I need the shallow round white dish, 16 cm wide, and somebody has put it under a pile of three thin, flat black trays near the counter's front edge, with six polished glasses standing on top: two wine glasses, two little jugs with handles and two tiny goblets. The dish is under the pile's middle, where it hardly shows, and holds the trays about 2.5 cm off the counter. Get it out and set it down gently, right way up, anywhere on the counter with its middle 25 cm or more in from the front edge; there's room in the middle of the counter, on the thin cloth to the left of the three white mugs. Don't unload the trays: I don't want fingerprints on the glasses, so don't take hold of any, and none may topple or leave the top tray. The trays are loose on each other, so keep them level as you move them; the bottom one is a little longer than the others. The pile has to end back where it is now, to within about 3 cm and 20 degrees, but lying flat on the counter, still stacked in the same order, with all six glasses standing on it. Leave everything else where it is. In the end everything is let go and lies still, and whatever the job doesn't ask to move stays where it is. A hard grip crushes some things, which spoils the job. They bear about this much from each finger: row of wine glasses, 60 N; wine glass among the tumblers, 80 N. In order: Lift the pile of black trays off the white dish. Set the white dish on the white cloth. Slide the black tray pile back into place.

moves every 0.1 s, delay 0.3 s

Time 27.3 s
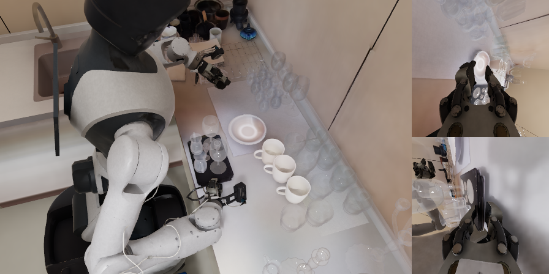C555 R507769393512547588513587452019e434712302 L522737490583550474535418454019e393718491

R497498519501498500490
R497498515
R497498513501498500490
R497498511
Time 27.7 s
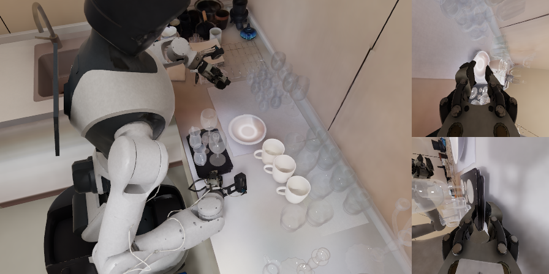C555 R507769401509547588515587453019e437716305 L522737490583550474535418454019e393718491

R497499510
R497499510
R497499509
R497499508501499500490
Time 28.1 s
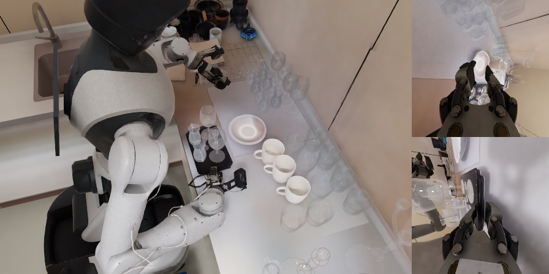C555 R506768405508546588516587453019e438718307 L522737490583550474535418454019e393718491

R497499508
R497499507
R497499505
R498499503
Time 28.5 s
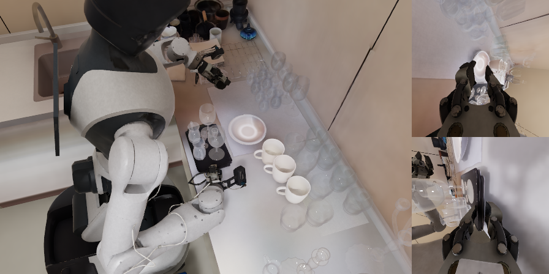C555 R506768407507546588516587453019e439719308 L522737490583550474535418454019e393718491

R498499503
R498499503
R498499502
R498499501
hold
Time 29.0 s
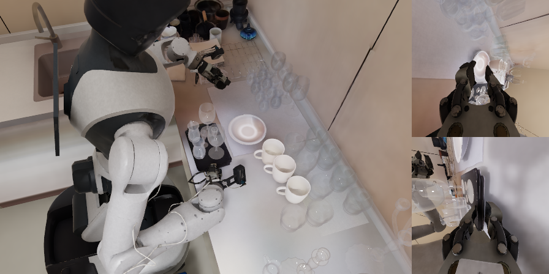C555 R506768408507546589516587454019e439719308 L522737490583550474535418454019e393718491

hold
R499498501500499500514
R499497502500499500506
R500498500
R502498498
R503498496
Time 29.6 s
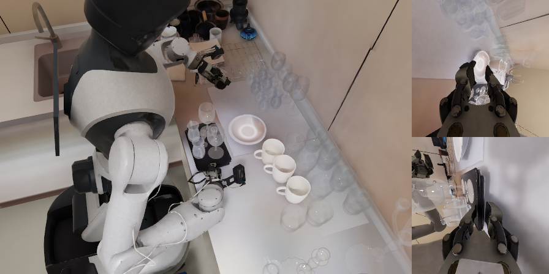C555 R505768408506546589516587454023e439719308 L522737490583550474535418454019e393718491

R504499493
R505500490
R505501489
R506502488
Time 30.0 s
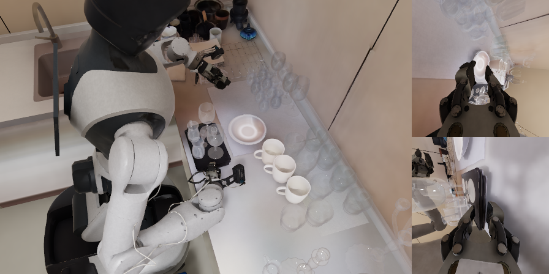C555 R505768408506546589516587454026e439719308 L522737490583550474535418454019e393718491

R506502487
R507498484
R507493482
R509486478
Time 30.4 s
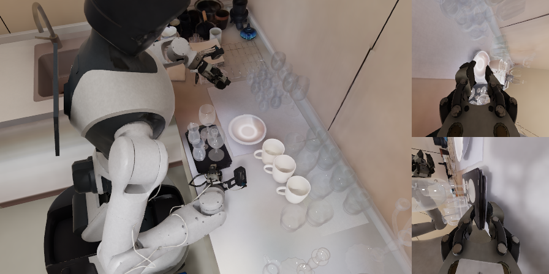C555 R506767404506545589516588455026e439717306 L522737490583550474535418454019e393718491

R510480476
R510479476
R509479478
R506487481
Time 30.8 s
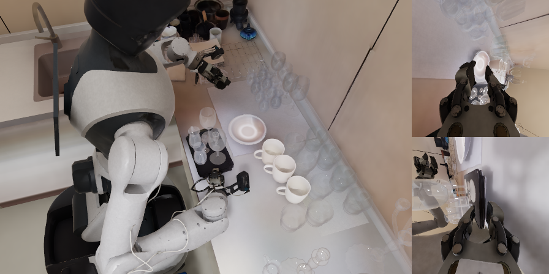C555 R509762397506545589516588455026e439714302 L522737490583550474535418454019e393718491

R505491485
R502497491
R502501495
R501503497
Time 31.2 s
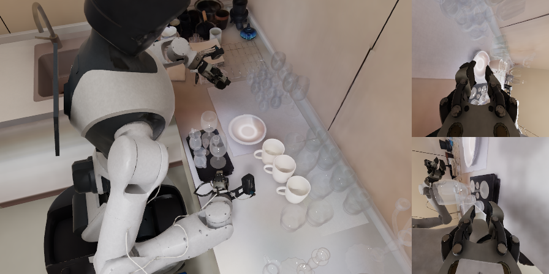C555 R511755391506545589517588455025e439711299 L522737490583550474535418454019e393718491

R501503497
R501503497
R501502497
R501502498
R501502499
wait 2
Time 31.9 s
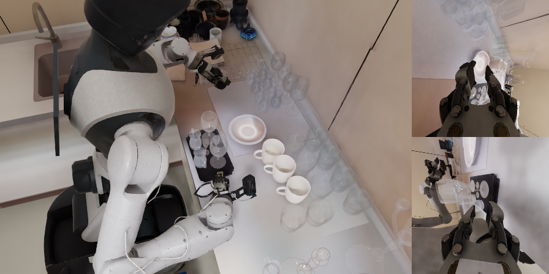C555 R511755390506545589517587454025e439710298 L522737490583550474535418454019e393718491

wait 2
R500502501498499500500
R499504501496498501500
R499506503492496502500
R499509505489494502500
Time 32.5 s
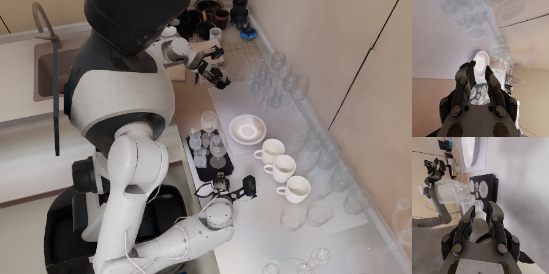C555 R512756389506547588516587453025e440710298 L522737490583550474535418454019e393718491

R499510507486491501500
R499512508485490501500
R500510508486491501495
R501508507488493501495
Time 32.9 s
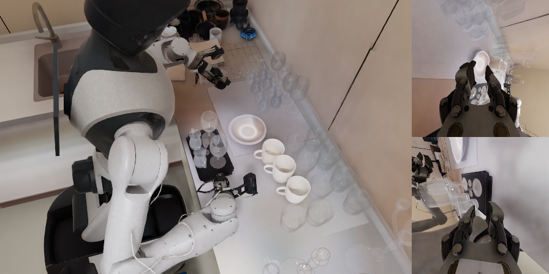C555 R511761390498560580516579441025e448711297 L522737490583550474535418454019e393718491

R501507505490494501500
R501506505492495501500
R501505504493496501500
R501505504493496501500
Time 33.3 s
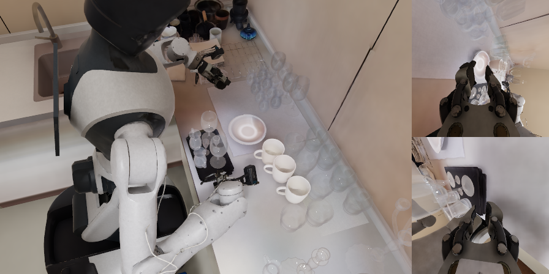C555 R511765392488574566521567429020e460712298 L522737490583550474535418454019e393718491

R500504504495496500500
R500503504496497500500
R500503503496498501500e517496500
R500501503e514495499
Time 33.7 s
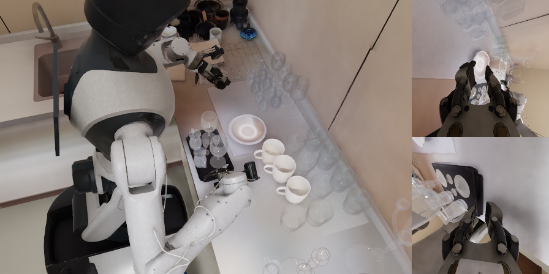C555 R511767393484580558525560424020e467713300 L522737490583550474535418454019e393718491

hold
hold
hold
hold
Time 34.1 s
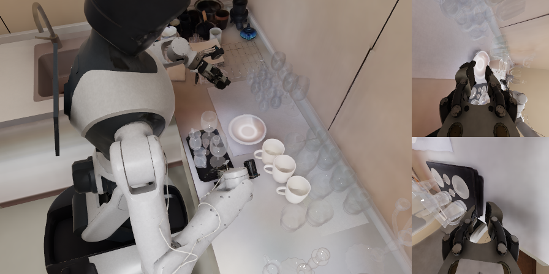C555 R511768394482582555526558422020e471713300 L522737490583550474535418454019e393718491

R500501501
R500502500
R500503500
R500503501
R499503501e505495497
R499502501e506495497
R500502498
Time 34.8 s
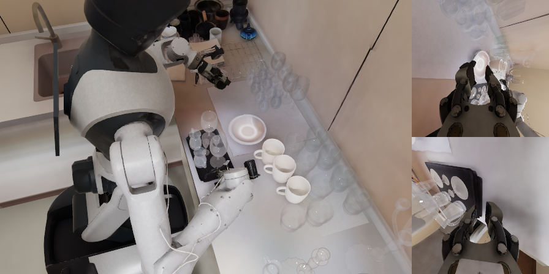C555 R511769394482582555525557422020e471712300 L522737490583550474535418454019e393718491

hold
R500502500
hold
hold
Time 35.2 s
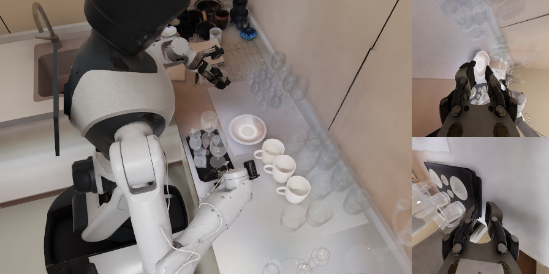C555 R511770394482582555525558422020e472711299 L522737490583550474535418454019e393718491

R500501501
R500502501
Re504497498
R500501501e504497498
R500502498
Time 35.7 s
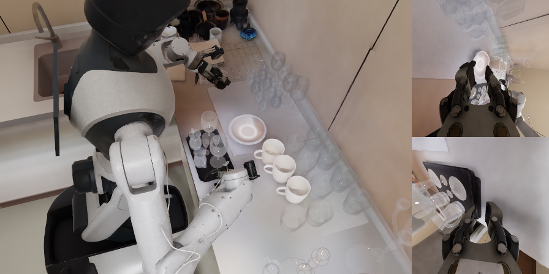C555 R511770394482582555525557422020e472711299 L522737490583550474535418454019e393718491

R500502499
R500502499
R500502500
R500502500
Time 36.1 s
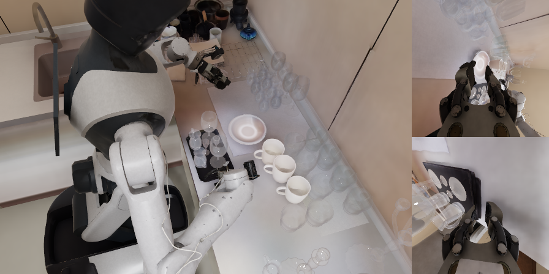C555 R511771394482582555526558422020e473711299 L522737490583550474535418454019e393718491

R499502500
R500500500
hold
hold
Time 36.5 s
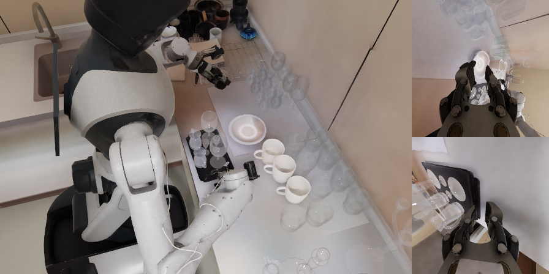C555 R511771394482582555526558422020e473711299 L522737490583550474535418454019e393718491

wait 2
R499499501
R499499503
R498499505
R497499506
R497499507
R497499507
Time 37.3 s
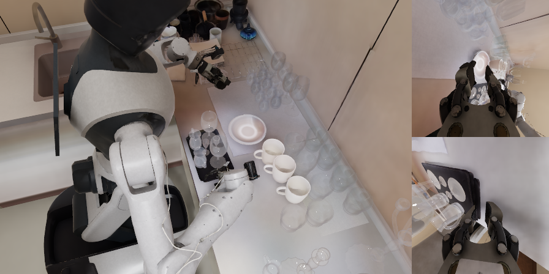C555 R511771395482582555525557422020e473711299 L522737490583550474535418454019e393718491

R497499506
R498499505
R498499506
R498499506
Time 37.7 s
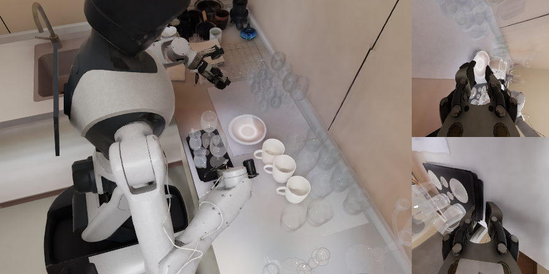C555 R510771396482582555525557422020e473712300 L522737490583550474535418454019e393718491

R497499506
R496499507
R496499508
R496499508
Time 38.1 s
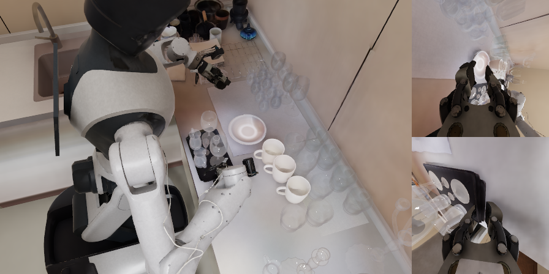C555 R510771398483582554525557422020e474713301 L522737490583550474535418454019e393718491

R496499507
R497499506
R497499505
R497499504
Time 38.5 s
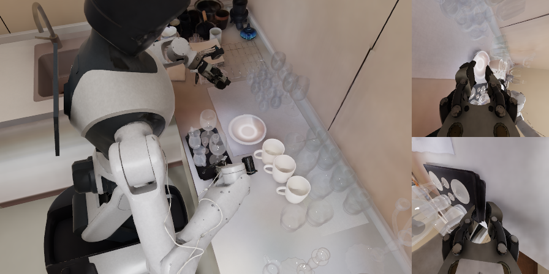C555 R509771400483582554525557422020e474714302 L522737490583550474535418454019e393718491

R497499503
R498499502
R498499502
R498499502
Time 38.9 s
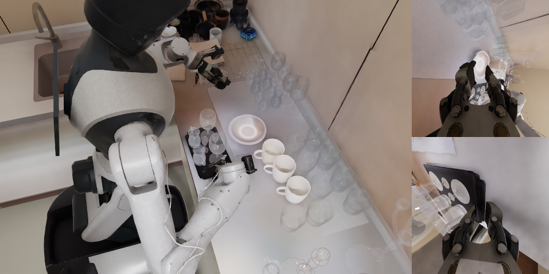C555 R509771400483582554525557422020e474714303 L522737490583550474535418454019e393718491

R498499502
hold
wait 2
R500500501
R500500502
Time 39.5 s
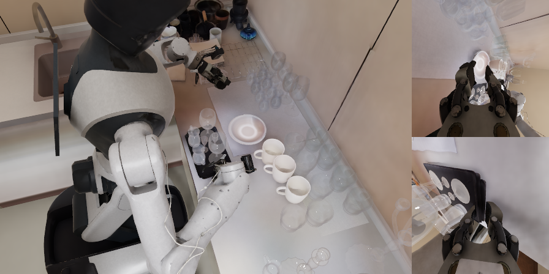C555 R509771401482582555525557422020e474714303 L522737490583550474535418454019e393718491

R499500504
R498500505
R498500506
R498501506
R498501506
R498501506
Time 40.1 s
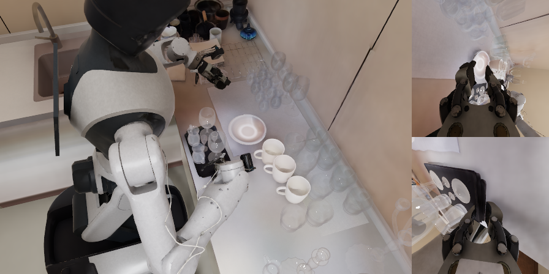C555 R508771403482582555525558422020e474715304 L522737490583550474535418454019e393718491

R499501505
R499501505
R499501504
R499501503
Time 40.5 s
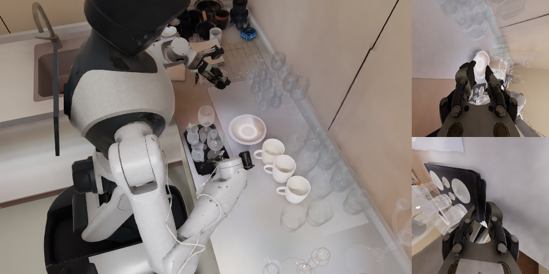C555 R507771405482582555526558422020e475716305 L522737490583550474535418454019e393718491

R500501502
hold
R501501499
R501501497
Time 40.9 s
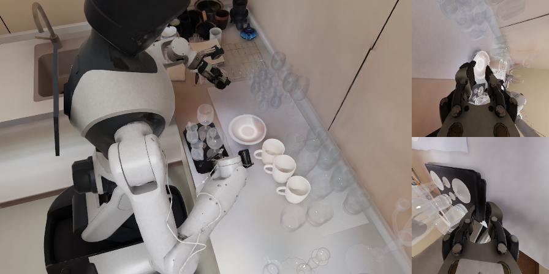C555 R507771407482582555526558422020e475717306 L522737490583550474535418454019e393718491

R503500493
R504499490
R506495484
R506490480
R508485477
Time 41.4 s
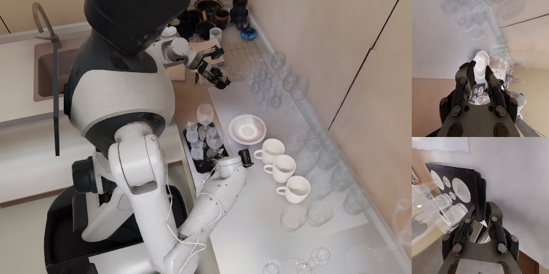C555 R507770406482581555526558423020e475716306 L522737490583550474535418454019e393718491

R509482475
R509482476
R508484478e505479483
R506489484e505482487
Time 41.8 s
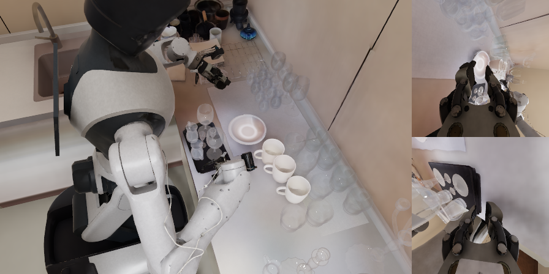C555 R509764399481581556525559423020e475711300 L522737490583550474535418454019e393718491

R507493487
R505496493
R503499496
R501500497
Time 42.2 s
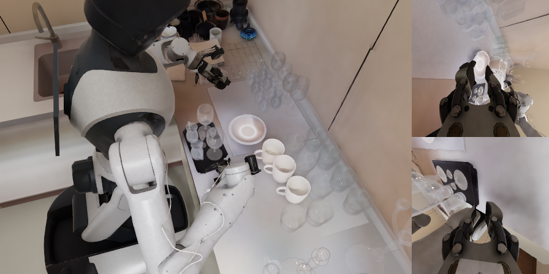C555 R510759393481581555525558423020e475706296 L522737490583550474535418454019e393718491

R501500497
hold
hold
hold
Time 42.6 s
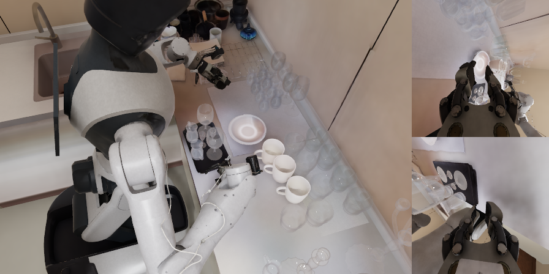C555 R511758392482582555525558422020e476705295 L522737490583550474535418454019e393718491

hold
hold
hold
hold
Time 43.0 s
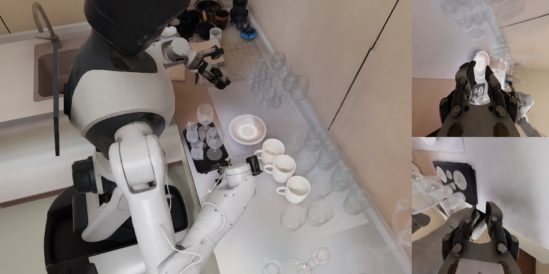C555 R511758392482582555525558422020e476705295 L522737490583550474535418454019e393718491

hold
hold
hold
hold
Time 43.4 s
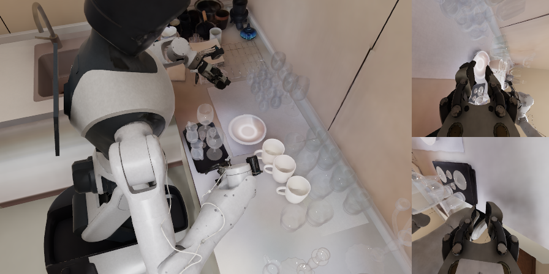C555 R511758392482582555525558422020e476705295 L522737490583550474535418454019e393718491

hold
hold
hold
hold
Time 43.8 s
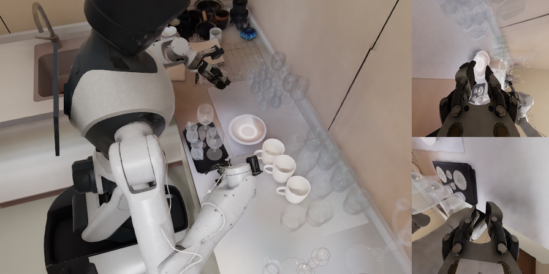C555 R511758392482582555525558422020e476705295 L522737490583550474535418454019e393718491

done
